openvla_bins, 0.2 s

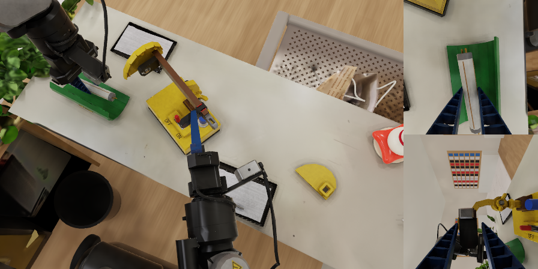R -15 -27 595, -14 -95 28, 2 28 96, 38. L -281 -121 766, 17 50 85, -54 77 -35, 24. Camera 758, 0 -29 -96

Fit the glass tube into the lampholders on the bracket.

128 128 128 128 128 128 99 132 121 85 134 143 81 0
